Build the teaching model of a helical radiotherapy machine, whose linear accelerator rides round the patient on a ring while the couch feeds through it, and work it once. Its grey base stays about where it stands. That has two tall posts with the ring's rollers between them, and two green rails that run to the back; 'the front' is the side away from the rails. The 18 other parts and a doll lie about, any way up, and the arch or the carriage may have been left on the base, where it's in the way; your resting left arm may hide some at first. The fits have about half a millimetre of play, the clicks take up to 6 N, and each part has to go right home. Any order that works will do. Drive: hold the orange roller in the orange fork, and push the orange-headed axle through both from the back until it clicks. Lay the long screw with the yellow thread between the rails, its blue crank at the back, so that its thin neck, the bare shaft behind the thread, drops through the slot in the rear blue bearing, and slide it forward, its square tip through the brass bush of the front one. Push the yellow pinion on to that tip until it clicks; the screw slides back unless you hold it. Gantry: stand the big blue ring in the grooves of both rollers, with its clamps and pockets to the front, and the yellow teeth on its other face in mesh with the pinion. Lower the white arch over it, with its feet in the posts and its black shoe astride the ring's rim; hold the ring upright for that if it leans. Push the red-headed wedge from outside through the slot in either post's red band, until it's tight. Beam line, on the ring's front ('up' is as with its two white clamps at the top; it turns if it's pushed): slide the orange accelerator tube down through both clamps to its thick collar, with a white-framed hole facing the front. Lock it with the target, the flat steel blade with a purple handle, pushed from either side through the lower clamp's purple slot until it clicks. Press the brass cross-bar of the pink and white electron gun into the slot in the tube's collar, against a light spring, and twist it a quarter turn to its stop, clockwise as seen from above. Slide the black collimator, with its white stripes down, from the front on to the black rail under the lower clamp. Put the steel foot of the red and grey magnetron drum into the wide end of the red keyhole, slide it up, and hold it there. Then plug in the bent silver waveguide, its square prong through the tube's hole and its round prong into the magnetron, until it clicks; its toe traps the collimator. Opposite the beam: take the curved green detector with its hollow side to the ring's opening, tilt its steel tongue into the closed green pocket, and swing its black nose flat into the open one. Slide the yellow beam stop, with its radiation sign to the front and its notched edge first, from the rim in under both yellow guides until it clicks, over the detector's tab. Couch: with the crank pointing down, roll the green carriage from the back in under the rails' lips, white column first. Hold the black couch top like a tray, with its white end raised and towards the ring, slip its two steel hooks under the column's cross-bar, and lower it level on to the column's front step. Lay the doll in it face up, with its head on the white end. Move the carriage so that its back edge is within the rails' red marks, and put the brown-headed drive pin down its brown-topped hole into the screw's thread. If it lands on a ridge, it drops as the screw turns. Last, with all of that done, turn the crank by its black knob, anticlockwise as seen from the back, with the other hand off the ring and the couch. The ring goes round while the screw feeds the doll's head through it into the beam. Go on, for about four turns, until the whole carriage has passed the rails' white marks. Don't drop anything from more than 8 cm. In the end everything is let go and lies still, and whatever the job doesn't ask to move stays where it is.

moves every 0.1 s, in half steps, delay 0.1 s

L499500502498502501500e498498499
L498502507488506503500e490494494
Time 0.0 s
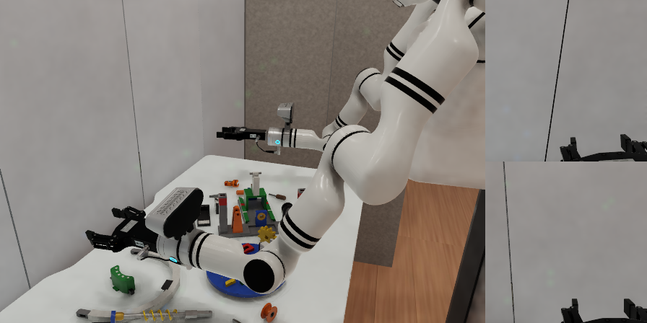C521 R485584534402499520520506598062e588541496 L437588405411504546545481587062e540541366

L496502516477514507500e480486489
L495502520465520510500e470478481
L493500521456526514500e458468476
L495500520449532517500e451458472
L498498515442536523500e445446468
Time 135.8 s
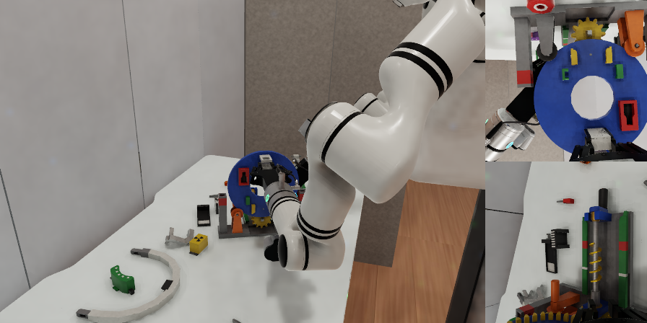C521 R519611466429570491569571508021e619543507 L516578451488501599401500488024e531530347

hold
hold
hold
R477468507507492510507
R454436513512484521507
R437416513514478529505
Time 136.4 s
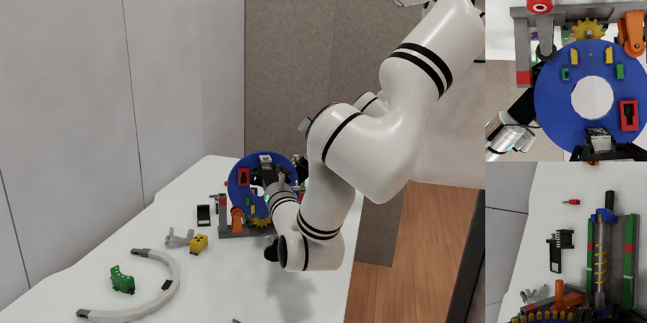C521 R515605467425565490564576515027e619542508 L516579451488500599401500488024e531530347

R439418511516476529500
R443418506518476528500e495486518
R446418501519478530500e497490513
R455424494516480527500
R457426494520478526500
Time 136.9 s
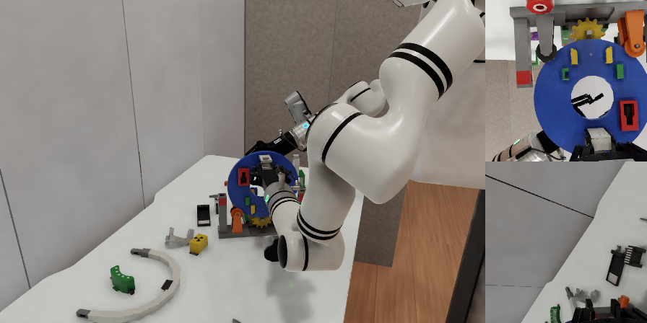C521 R502585468414547482539584537027e616537514 L516579451488500599401500488024e531530347

R459424493522476527500
R463424487522476527500e493488512
R470428490522478527500e494492510
R475434484519480524500
R477436484522478525500
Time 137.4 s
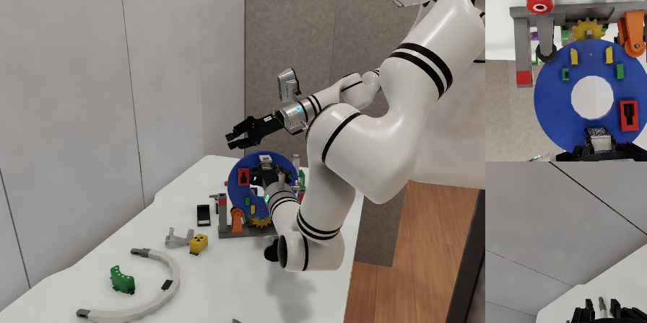C521 R493567465409531472510581558027e613534519 L516579451488500599401500488024e531530347

R479434483524478525500
R486440479524478525500
R485438477524478525500e490490509
R492446477524478525500
R495448474521480523500
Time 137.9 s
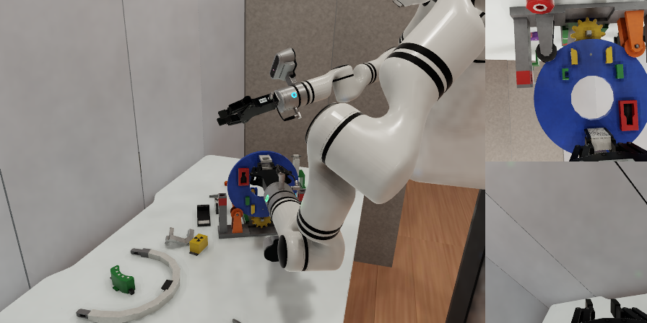C521 R489552460410519461482567572027e610530522 L516579451488500599401500488024e531530347

R499452475525480522500
R499450473525480524500
R501454475525480524500
R505460474525478522500
R509464474525478524500
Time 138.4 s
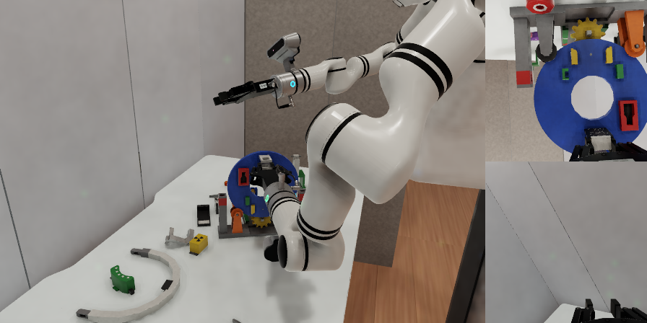C521 R489540454415510448457545578027e607527524 L516579451488500599401500488024e531530347

R510468476525480524500
R513474473525480522500
R513472473527480522500
R516478477527480522500
R519480478527480522500
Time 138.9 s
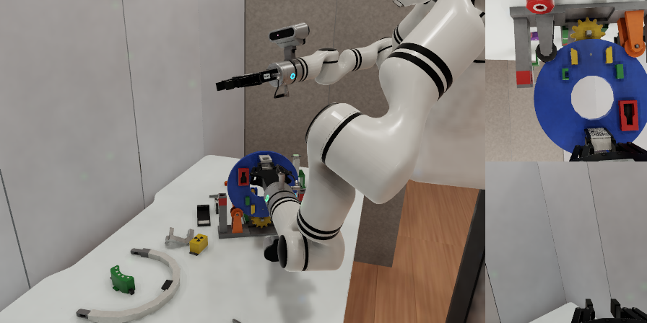C521 R492532447424507435436516576027e604524526 L516579451488500599401500488024e531530347

R519488480527480522500
R519488480527480522500
R520492482526480520500
R522494483529480521500
R521498488529480521500
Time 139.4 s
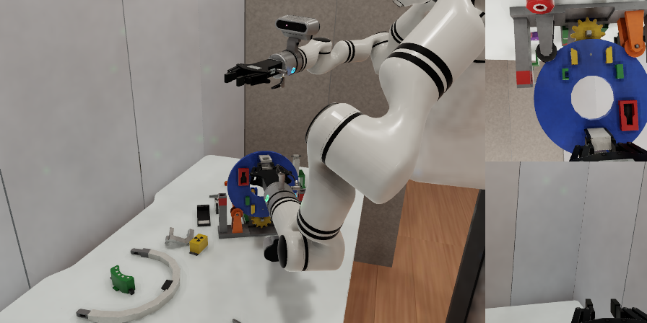C521 R498528442435510424424486563027e601521527 L516579451488500599401500488024e531530347

R522502490529480521500
R523506492528480519500
R523508493528480519500
R522510498528480519500
R523512500528480519500
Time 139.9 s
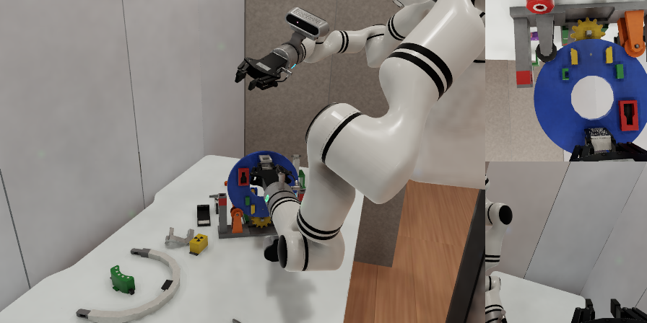C521 R504529439447520417419458542027e598516529 L516579451488500599401500488024e531530347

R521516502528480519500
R521518507528482519500
R520520511530482517500e488466510
R520522513530480517500e486462510
R519524517530480517500
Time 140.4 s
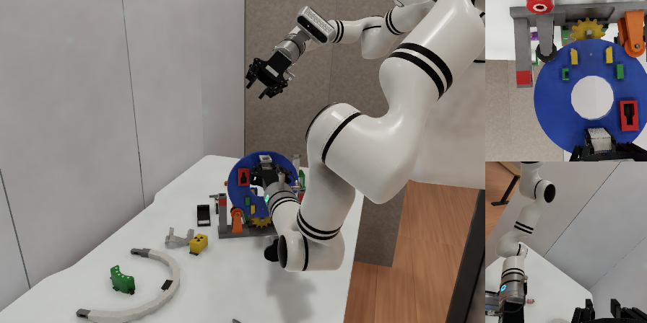C521 R510534440458534416424435511027e595509531 L516579451488500599401500488024e531530347

R521526521530480517500
R520528526532480516500
R518530528531480514500
R514528527527482513500
R510526522521486509500
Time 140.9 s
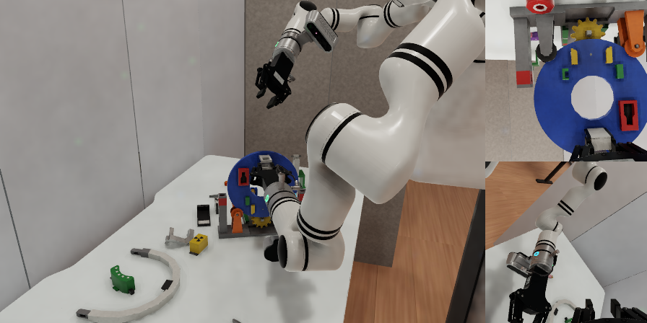C521 R515540445466549420434427483027e592503532 L516579451488500599401500488024e531530347

R507522519518490505500
R506516515514492506500
R506512513510494506500
R505514509509494504500
R507514509509494502500
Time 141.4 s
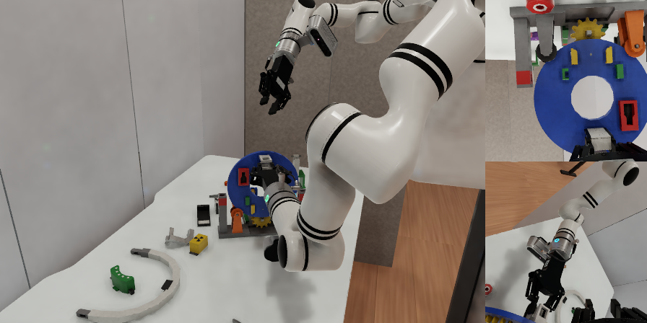C521 R517545449470558424440426468027e591500532 L516579451488500599401500488024e531530347

R505512509509494502500
R503514512509494504500
R502508508505496503500
R501504504
hold
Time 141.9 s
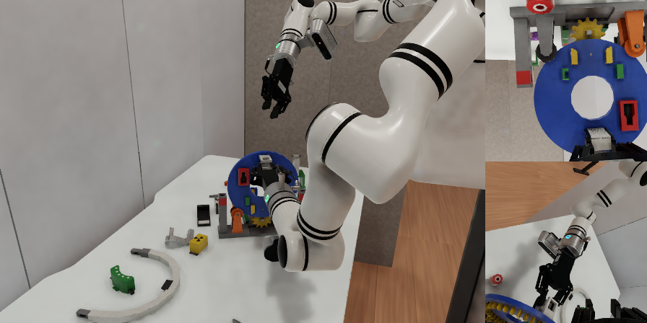C521 R517547451472561426443427462027e590499532 L516579451488500599401500488024e531530347

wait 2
L500500500500500500514
L500500500500500500509
L500498500500500500507
L499496498
hold
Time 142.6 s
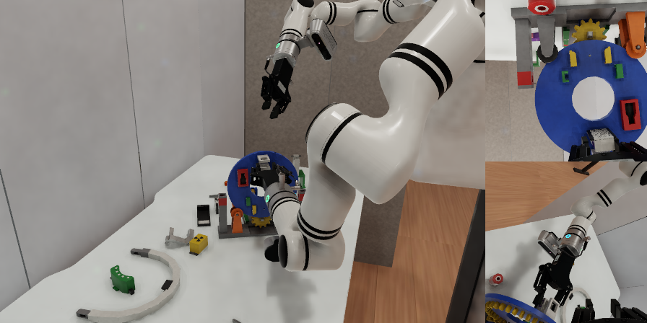C521 R517548451472561426443427462027e590499532 L516579452488501599401500488033e531530346

hold
L500498485
L503498472
L500500477
L500498479
L502496479
